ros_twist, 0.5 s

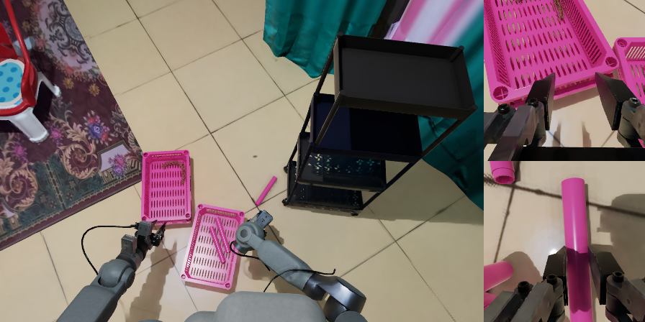R 443 -25 16, 33 -13 -93, -61 -78 -11, 19. L 397 344 169, 73 -22 -65, -20 -97 10, 37. Camera 68 50 1516, 41 1 -91, 6 -100 2

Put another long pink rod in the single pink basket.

right_twist: {linear: {x: -0.001, y: -0.002, z: 0.116}, angular: {x: 0.00, y: 0.01, z: 0.00}}
right_gripper: {position: 0.000}
left_twist: {linear: {x: 0.000, y: 0.000, z: 0.000}, angular: {x: 0.00, y: 0.00, z: 0.00}}
left_gripper: {position: 0.038}
